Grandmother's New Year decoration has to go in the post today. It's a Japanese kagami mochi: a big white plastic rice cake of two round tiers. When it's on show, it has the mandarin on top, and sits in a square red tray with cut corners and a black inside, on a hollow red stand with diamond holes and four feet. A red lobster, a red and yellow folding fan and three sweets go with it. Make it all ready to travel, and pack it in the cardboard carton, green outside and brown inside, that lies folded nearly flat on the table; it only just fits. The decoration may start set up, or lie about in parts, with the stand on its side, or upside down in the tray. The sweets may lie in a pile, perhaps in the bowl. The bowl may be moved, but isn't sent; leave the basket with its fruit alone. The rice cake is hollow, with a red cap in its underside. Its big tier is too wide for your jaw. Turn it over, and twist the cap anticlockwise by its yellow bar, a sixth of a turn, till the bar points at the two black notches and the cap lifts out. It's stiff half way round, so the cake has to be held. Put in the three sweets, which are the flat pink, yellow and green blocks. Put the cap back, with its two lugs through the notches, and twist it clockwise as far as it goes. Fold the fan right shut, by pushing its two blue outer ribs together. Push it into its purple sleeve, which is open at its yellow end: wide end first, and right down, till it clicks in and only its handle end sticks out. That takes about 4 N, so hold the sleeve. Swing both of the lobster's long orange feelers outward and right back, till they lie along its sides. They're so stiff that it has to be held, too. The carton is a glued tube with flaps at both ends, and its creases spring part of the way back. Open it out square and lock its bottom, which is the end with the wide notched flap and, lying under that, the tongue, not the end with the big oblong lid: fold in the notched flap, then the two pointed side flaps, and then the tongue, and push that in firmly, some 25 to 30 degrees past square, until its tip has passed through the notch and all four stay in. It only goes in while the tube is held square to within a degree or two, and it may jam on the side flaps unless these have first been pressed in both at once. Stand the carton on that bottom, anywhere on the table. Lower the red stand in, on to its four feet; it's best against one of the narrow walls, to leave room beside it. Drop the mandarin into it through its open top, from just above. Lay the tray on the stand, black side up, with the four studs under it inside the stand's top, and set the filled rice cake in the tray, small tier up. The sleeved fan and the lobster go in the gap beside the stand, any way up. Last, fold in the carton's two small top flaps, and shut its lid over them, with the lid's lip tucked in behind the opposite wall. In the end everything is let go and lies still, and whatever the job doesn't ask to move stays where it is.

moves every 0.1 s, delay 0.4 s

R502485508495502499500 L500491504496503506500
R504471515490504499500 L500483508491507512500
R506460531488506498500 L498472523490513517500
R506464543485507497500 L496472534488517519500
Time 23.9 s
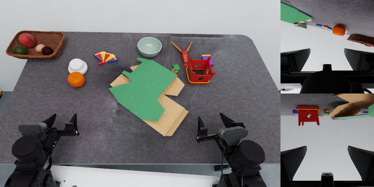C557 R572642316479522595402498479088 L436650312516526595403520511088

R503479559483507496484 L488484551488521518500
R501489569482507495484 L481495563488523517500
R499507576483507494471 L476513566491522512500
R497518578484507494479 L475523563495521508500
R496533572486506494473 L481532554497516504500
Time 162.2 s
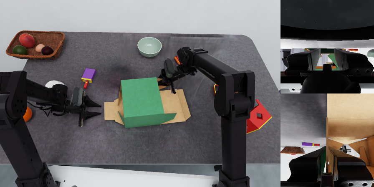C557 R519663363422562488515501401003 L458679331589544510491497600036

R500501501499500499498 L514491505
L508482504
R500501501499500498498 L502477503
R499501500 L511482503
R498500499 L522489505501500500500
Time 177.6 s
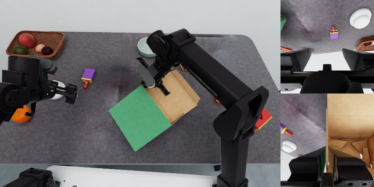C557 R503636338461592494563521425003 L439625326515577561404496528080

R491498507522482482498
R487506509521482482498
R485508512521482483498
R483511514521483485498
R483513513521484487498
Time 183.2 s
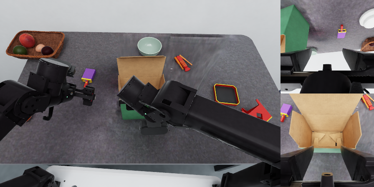C557 R510624323495575566600499508065 L457624323513577563403497524080

R509515520 L513508515502492500500
R501519520 L501514517501495500500
R498519518 L495515518
R500516516 L495516516
R514506512 L485509508
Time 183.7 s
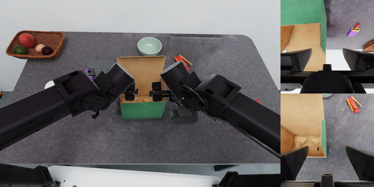C557 R530626332496576565600499508079 L483624327503575566400499506080

R528499507 L475503502
R533501504502499500500 L469504499
R528507503 L469509498
R523514503 L473516499500501503500
R521517503 L477519500500500504500
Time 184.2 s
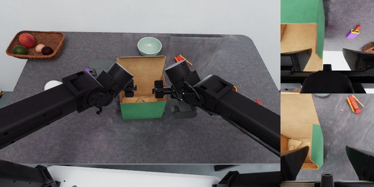C557 R534633338495576565600499509079 L480630332501574567400500502080

R515518502 L484519501500500503500
R512518501500501497500 L489519500
R508512500 L493512500500500503500
R506506500 L495506500499500503500
R512486500 L489486499499500503500
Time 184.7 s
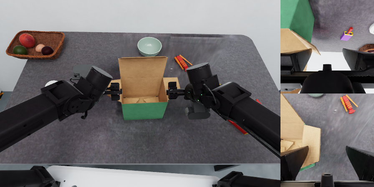C557 R545637340492575566599502511080 L469635332503574568400502503080

R518469500 L483468497499500503500
R513474500 L486474498
R504491498 L493491498
R500503497 L497503498498500502500
R500502499 L498502499
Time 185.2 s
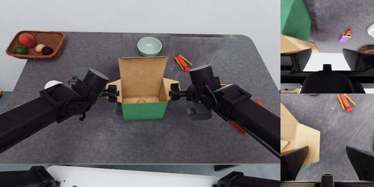C557 R548637340494575566600500509080 L466635331502574568400500503080

hold
hold
R509489494496502501500 L488489500496500505500
R517477488493505503500 L477476501494500509500
R531481482487511507500 L460482506489501513500
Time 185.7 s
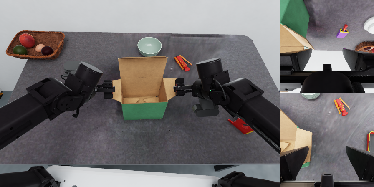C557 R550632340494575566600499509080 L464630331502574568400500503080

R540493478482515510500 L448497509484503517500
R545506475477519513500 L436512508478505517500
R543511474476522516500 L431516507476506515500
R542514474475525520500 L424521502475507510500
R541514475475527523500 L421525497474508506500
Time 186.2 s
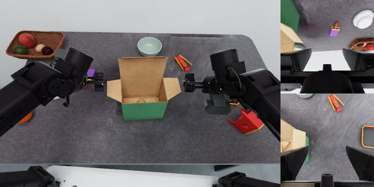C557 R559626337496581558600505500080 L453624334492579561401489502080

R539515478476530527487 L420528489475509500507
R538515479478532529487 L423530483477510496507
R540515483481535533483 L431531477481509492505
R541514487483537535489 L439532475485509490500
R545515490487539536484 L452533475490508488500
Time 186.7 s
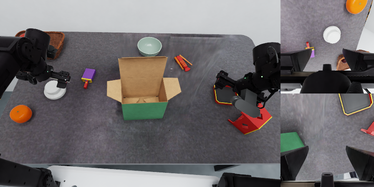C557 R581629328487595529586525455077 L415632336479594527404475513081

R547515491490540537488 L460533476493507489500
R551517491494539536484 L475537481496505491500
R552519491497539535490 L485541486498504493500
R552523488499537533492 L496526495500503495500
R551525487501535531500 L500509500501502497500
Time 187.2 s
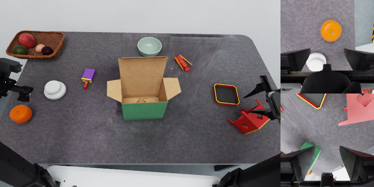C557 R605637323453585522526538411050 L382646324492600503404492525087

R545528486502532529500 L503500503501502498500
R540529486502530527500 L504501501
R532530489503527525500 L504500501
R526531491503525523500 L504501501
R510528504502519523500 L503501500
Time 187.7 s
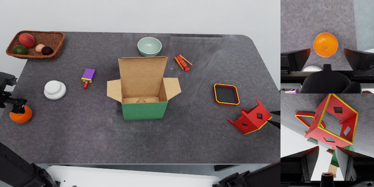C557 R634649318439557555453530417035 L376657319498600500404499529087

R497525514501515523500 L502500500
R494513514501508515500
R497503507500504508500
R500498501500502504500
R500498500500501503500
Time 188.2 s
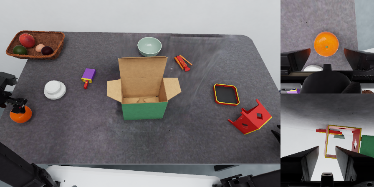C557 R647665314448535578419509443035 L376657320500600500404499530087

R499498500500501503500
R498498500500501504500
R499499500500501503500
hold
hold
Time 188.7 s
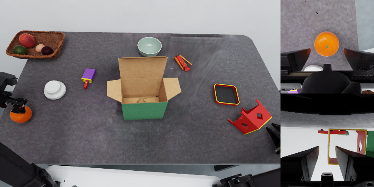C557 R646667317449530581416503446035 L376657320500600500405500530087

hold
hold
R492503510 L499516500
R485507521 L499531500500500499500
R487507523 L499533500
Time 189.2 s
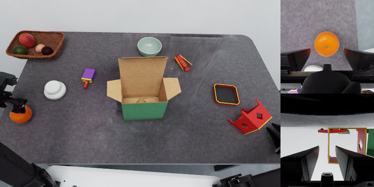C557 R646667317449529581415501447035 L376657320500600500405500530087

R493504519 L498524501
R498502511 L497514501
R499501508 L498509500
R501500504 L498505500
R501499503 L499503499
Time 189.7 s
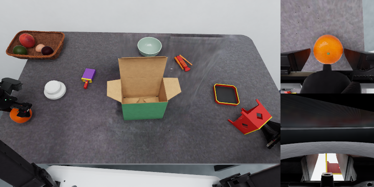C557 R641670323448529581416499446035 L377667319502600499405502530087

R501498502501500499465 L499502498500499500479
R501498502501500499465 L499502498500499500479
R501498502501500498480 L499501498500499500488
R501499501 L499501499500499500492
L500501499500500500493
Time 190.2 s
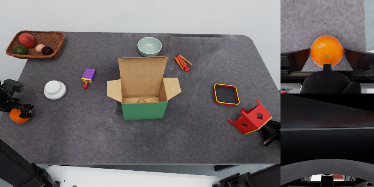C557 R640670325449529581415499447027 L376669320501600500405501530083

L500501499500500500493
R499482502499499499498 L504484503501505501490
R497466504499498498498 L509466507501511501490
R490456508498494496498 L520459513503523502504
R485457510496491494498 L529462515504531503500
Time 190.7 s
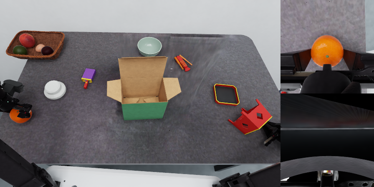C557 R640670325449529581415500447003 L376670320501600500405501530074

R476459513493486490498 L537469515504538504500
R470459516493482488498 L540472516504542504500
R462461518492478483498 L545474515505547505500
R455463518491474480498 L548475514506550506500
R448465518492470474498 L553476511507554507500
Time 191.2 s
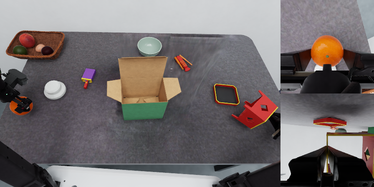C557 R636654329445536575421507439003 L383656324499600505417496556073

R443466517494468472498 L556479508507557508500
R439468514497466469498 L557480504508558509500
R436469511499465467498 L557479502509557510500
R432469508503463466498 L554480497510555510500
R430468507507462465498 L551481494510553510500
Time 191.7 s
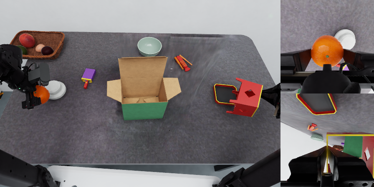C557 R611633340438567540465523409003 L405644332498598518491482598073

R429469503512463467498 L545483491509549510500
R428470501515464469498 L542484490509545510500
R429472497517466474498 L536485488509540509500
R429474496518467477498 L532485487509536508500
R432478494518470482498 L528485487509532507500
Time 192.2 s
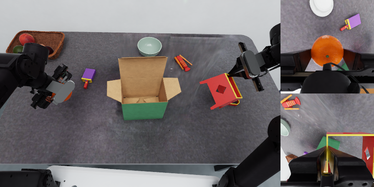C557 R578620345462591517533530410003 L427635333504595531564474572073

R433481492518472485498 L526486487508530507500
R438487492517475489498 L515492492505519504500
R440490493516477491498 L506497496502508502500
R444495495514480493498
R446499496513481495498
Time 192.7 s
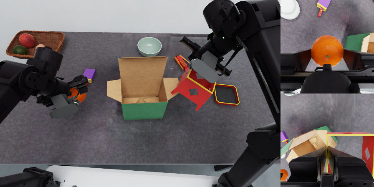C557 R541608339484595527584527454003 L444628328513591539596478519073

R451505502511484496498
R454509508510485497498
R465516521507490498498
R474518531506494499498
R487510526505497500498
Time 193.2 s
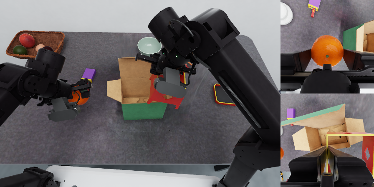C557 R513607332482591538597522493003 L447626327516590540598479508073

R495502514504499501498
R499496507504500501498
R499496505503500501498
R499496505
R499496505
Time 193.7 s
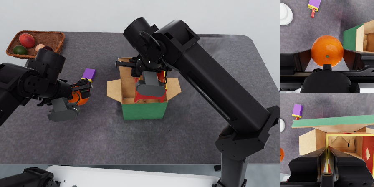C557 R500615338480589541598519507003 L447626327516590540598480507073

R499497505
R500497503
R500499502
hold
hold
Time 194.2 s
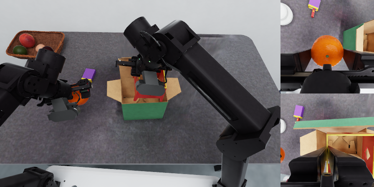C557 R500614339479588542598519508003 L447626327516590540598480507073

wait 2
R500500503501500499498
R499499506503500498498
R499506505502500497498
R500514502500499497498
R500518501498499497498
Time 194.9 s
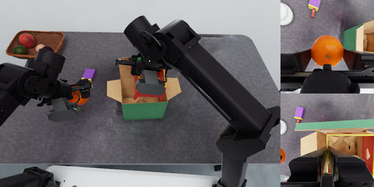C557 R500614339479588543598520508003 L447626327516590540598480507073

R499515501
R499514501499500499498
R500515501499500498498
R501517501
R501519501499500498498
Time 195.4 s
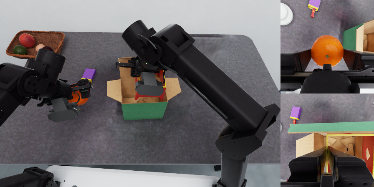C557 R500618341482588544598515509003 L447626327516590540598480507073

R500524503498500497498
R501529503498500497498
R501535502498500496498
R500535502499500497498
R499534503499500498498
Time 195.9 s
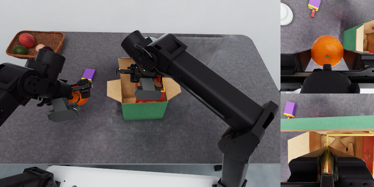C557 R500627341485589542599513509003 L447626327516590540598480507073

R499534503499500498498
R500534502
R500535501499500498498
R500532501
R500530502
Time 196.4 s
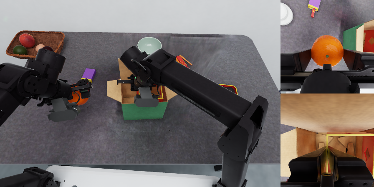C557 R501642342489591539599508508003 L447626327516590540598480507073

R500521501
R500513501
R500508500
R501509500
R501508499
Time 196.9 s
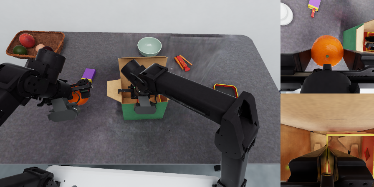C557 R501657342491592538599506508003 L447626327516590540598480507073

R501507499
R501507499
R501507498
R501506498
R502507499
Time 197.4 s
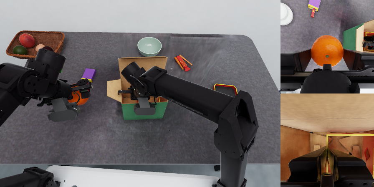C557 R501659342490591539599507508003 L447626327516590540598480507073

R501506499
R501506499
R501506498
R501505498
R501505499
R501505499
R501505498
R501505498
R501505499
R501505499
R501505498
R501503498
R501502499
R502502498499500499514
R502502498499500499514
R502502498499500498510
R503501498
R503501498
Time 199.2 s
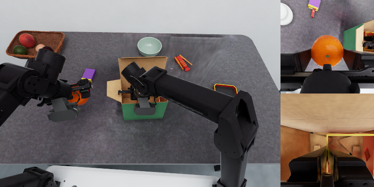C557 R501659343490591540599507508004 L447626327516590540598480507073

R504501498
R503501498
R503490498
R502480498
R500468498
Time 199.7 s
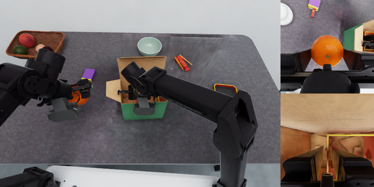C557 R500659343489591540599508509015 L447626327516590540598480507073

R497459500503500503500
R497453500505500503500
R497449500505500503500
R505450500505501502500 L504485503500501500500
R514453498504501501500 L509470505500502500500
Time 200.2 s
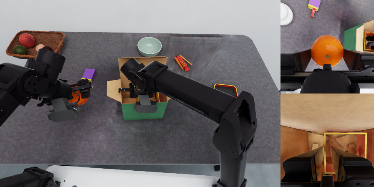C557 R502653342494592538600504508015 L447626327516590540598480507073

R529458499504504498500 L524466509500505500500
R539462501504506496500 L535471511499506500500
R552468502504509494500 L551482512498508500500
R558471502504511494500 L560490513498509500500
R568476504503516493500 L570500510498509500500
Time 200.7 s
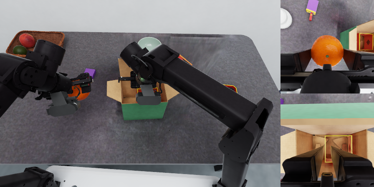C557 R505634342495590544600502507015 L450618329517590541598480504073

R573481505503521493500 L573505507499509500500
R581490508502529494506 L572512503499509500500
R584495511502534496506 L569516503500508500500
R584506519502542501508 L560520505500506499500
R581516526502547504505 L552523508500505499500
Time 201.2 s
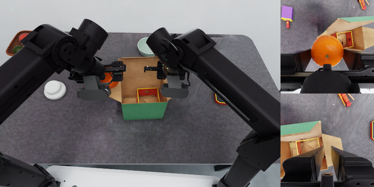C557 R533622344515587546599489488015 L479612336523590536597480487073

R572530532504549508506 L534524517501503499500
R565537534506548510500 L522525525501502499500
R554542533507543511505 L510515519
R547546531508539511500 L504506509
R538546527508533511500 L502500501
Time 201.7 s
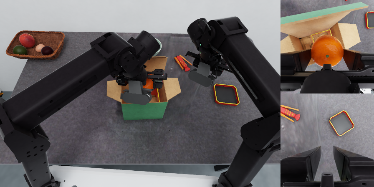C557 R574627354544586525572483432026 L509621338528591532595480474073

R533545525508530510500 L502500501
R527541521507524509500
R523541518507521507500
R519538515506515506500
R516537513505512505500
